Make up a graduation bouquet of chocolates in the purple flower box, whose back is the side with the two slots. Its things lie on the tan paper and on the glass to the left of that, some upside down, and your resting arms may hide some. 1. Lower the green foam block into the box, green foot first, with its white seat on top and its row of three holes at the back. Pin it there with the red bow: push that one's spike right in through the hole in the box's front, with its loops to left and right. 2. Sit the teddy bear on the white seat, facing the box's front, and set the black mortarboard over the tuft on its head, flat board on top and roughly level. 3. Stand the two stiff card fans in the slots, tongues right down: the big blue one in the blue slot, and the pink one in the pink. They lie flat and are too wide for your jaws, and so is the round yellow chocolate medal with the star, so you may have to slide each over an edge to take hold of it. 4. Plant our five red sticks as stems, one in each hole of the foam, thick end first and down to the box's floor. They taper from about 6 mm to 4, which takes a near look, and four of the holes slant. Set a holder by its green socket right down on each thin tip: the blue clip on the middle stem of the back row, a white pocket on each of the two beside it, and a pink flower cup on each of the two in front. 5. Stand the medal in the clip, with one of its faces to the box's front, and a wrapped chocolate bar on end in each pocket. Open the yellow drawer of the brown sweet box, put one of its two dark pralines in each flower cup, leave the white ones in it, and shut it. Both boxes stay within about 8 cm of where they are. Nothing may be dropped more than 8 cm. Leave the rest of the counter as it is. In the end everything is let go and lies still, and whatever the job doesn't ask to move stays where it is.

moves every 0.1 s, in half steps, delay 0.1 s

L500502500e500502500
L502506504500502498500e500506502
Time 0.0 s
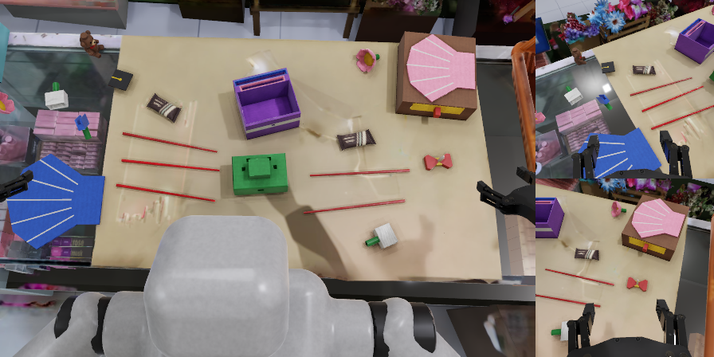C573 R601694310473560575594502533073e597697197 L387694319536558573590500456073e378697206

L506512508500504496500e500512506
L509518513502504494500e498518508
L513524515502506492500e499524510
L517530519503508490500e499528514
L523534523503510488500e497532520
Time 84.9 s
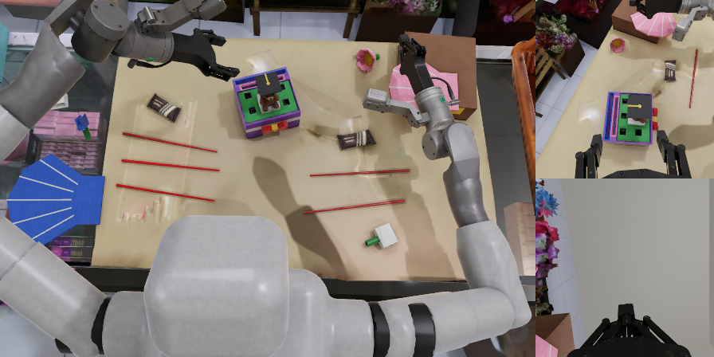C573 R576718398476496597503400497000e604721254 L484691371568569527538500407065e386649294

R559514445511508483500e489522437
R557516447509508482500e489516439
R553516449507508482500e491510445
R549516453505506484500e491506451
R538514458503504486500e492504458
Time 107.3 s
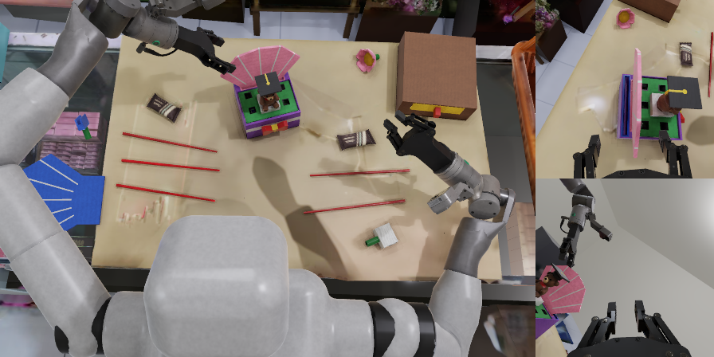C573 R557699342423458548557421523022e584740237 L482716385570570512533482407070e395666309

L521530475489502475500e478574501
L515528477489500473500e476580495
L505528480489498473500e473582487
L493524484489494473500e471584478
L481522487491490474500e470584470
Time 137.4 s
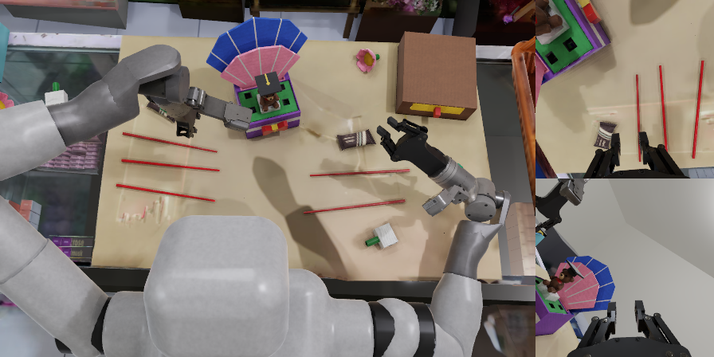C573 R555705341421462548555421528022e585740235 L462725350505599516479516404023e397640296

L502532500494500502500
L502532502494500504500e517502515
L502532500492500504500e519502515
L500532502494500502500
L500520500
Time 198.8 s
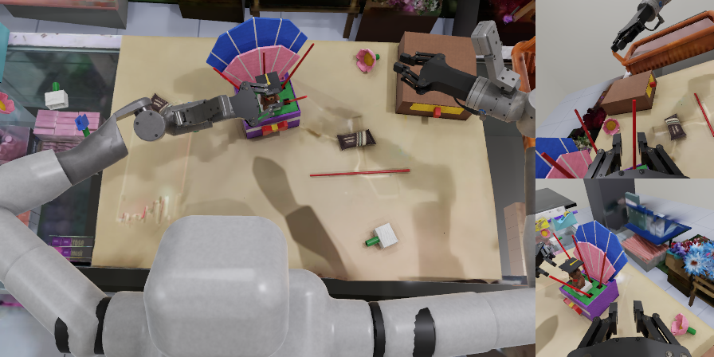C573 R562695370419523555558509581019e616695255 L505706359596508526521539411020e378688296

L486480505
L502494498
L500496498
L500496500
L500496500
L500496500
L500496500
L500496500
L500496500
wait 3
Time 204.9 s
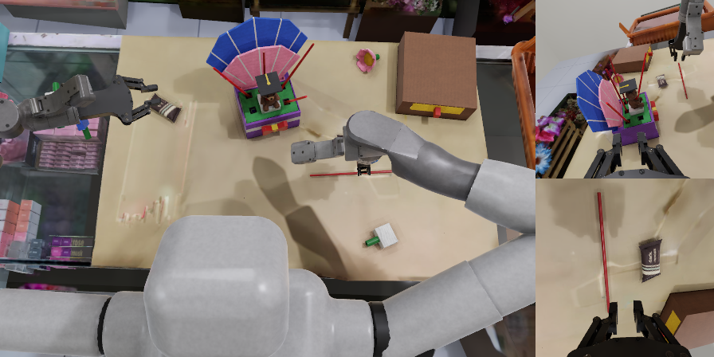C573 R550735335515595526492475596019e603650277 L450695353592524530523527407020e361682258

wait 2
R500512498490500499500
R498524496482502499500
R498532498478504497500
R498526498484504497500e472484529
R500526498486502499500e477486523
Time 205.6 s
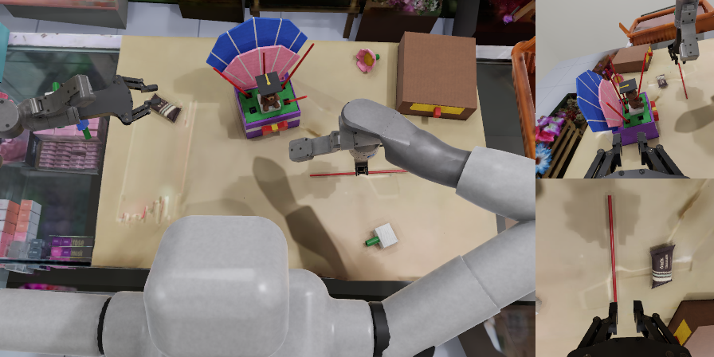C573 R549740334517598513494487599019e600648282 L450695353592524530523527407020e361682258

R504526502486502499500
R502530500484502499500
R500530496484502497500
R502530498490502497500
R504530500
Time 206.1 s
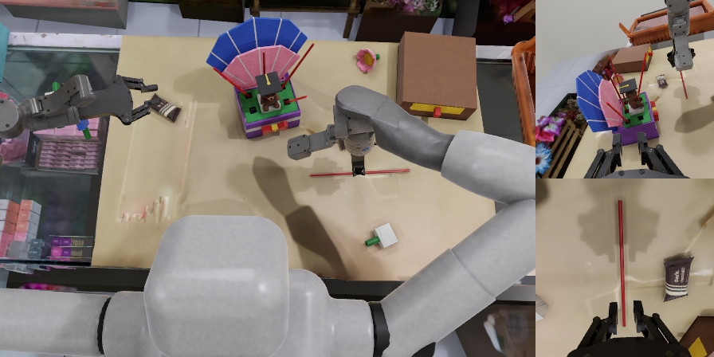C573 R549746334518598502495498600019e596648288 L450695353592524530523527407020e361682258

R506532500
R506532498498500502500
R506528500
R506528500e497510510
R506530500
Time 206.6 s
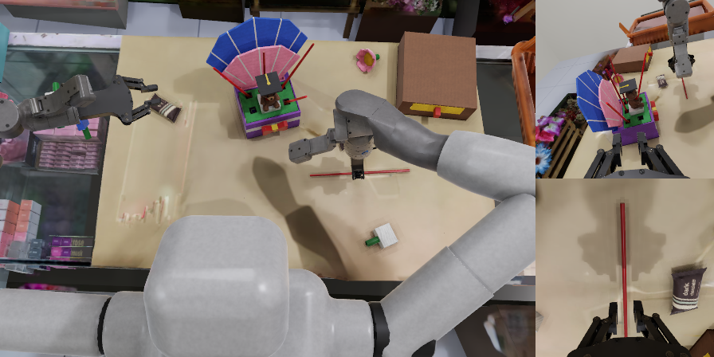C573 R550753334517598502495499600019e596651290 L450695353592524530523527407020e361682258

R506532498
R504526500
R506522500
R506522502
R504520500498500500490
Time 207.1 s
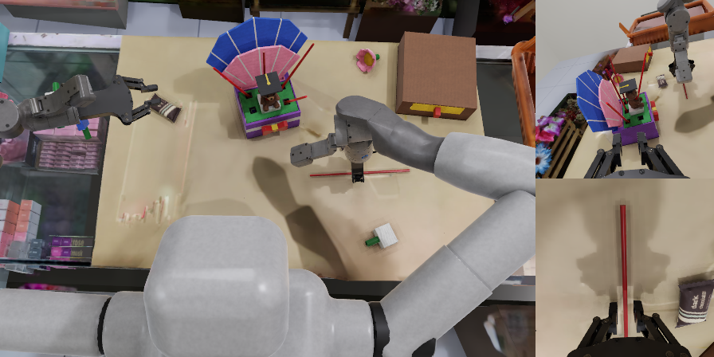C573 R551758334517598501495499600019e596654291 L450695353592524530523527407020e361682258

R504516500498500500490e508522504
R502508500500500500484e508520502
R500506496498502500490
R500504496
R500504498
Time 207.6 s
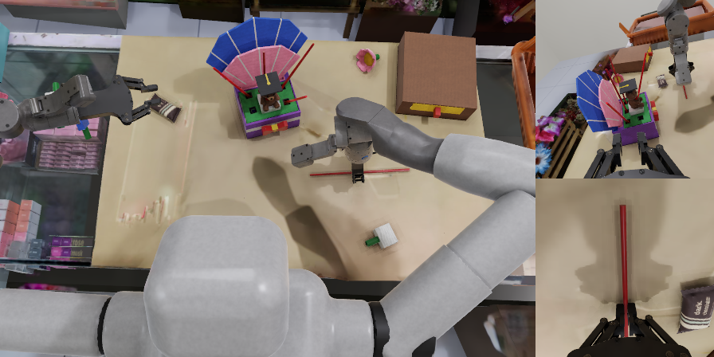C573 R552760334518598501495500600004e596656292 L450695353592524530523527407020e361682258

R500504498
R498482498
R498462500502500500496
R474442537518496503496
R452434566532494506496
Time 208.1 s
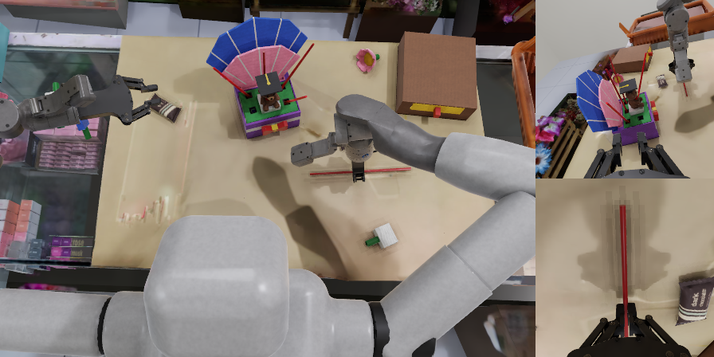C573 R550754336518598504495496600004e596654291 L450695353592524530523527407020e361682258

R463456548524496503496
R487484513508498500496
hold
hold
hold
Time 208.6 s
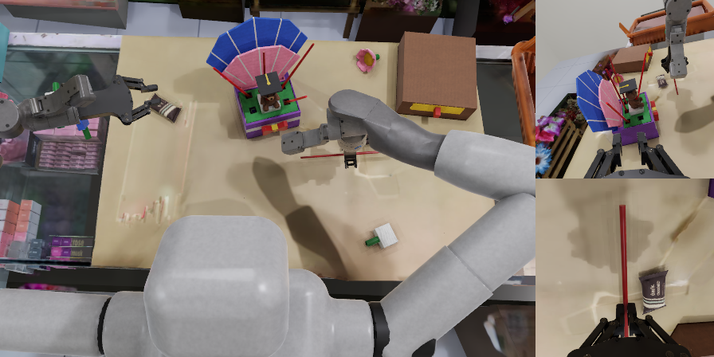C573 R546748342516598515493486599004e595653291 L450695353592524530523527407020e361682258

hold
R450494495503480510496e500506504
R345478474508440530496e499520512
R271456440514410545496e499534518
R307454430512422539496e499532516
R410476457505464518496e500516508
R479494489500492504496
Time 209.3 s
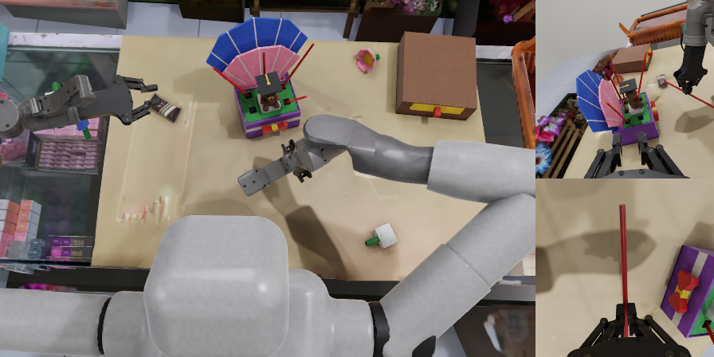C573 R509740332481596522450471581004e595657293 L450695353592524530523527407020e361682258

hold
hold
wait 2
R494502500500500504496e502506500
R480506499502498508496e504514502
R460508498501494516496e504526506
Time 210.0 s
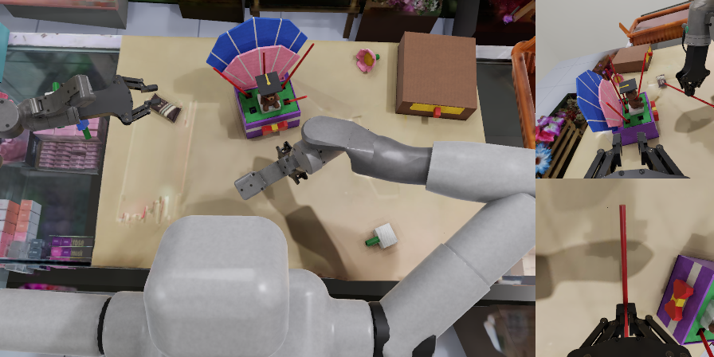C573 R507741332478595523450469581004e595659294 L450695353592524530523527407020e361682258

R438510491501490524496e505540510
R420510490502490532496e505554512
R407506485502490540496e507564512
R399498481502492546496e508574508
R395484480501494552496e508582504
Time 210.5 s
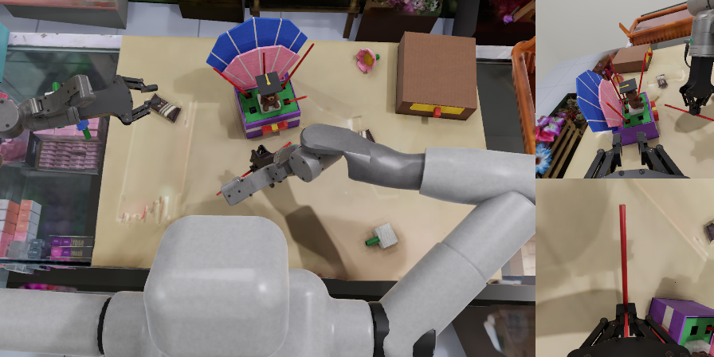C573 R485741330448583523455451575004e597672296 L450695353592524530523527407020e361682258

R395470482499498558496e508590496
R404456489499506562496e509594488
R418444496496512566496e507596480
R438434505494518566496e508594470
R463430520492524566496e508592462
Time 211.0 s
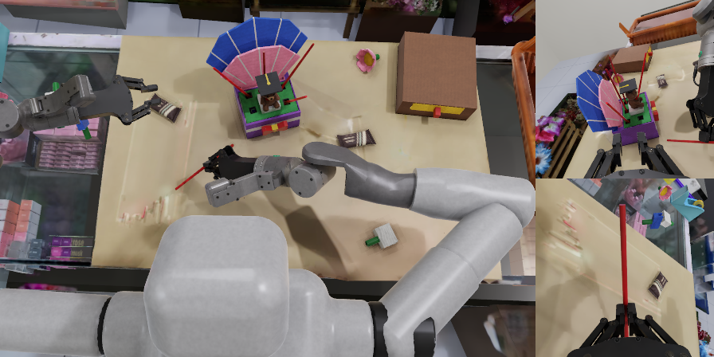C573 R462727330414542528493435576004e598693292 L450695353592524530523527407020e361682258

R488428531493530564496e509588452
R516436543491534560496e507582446
R537446548489538555496e507574440
R559458553489540551496e505564438
R573472550487540547496e505554438
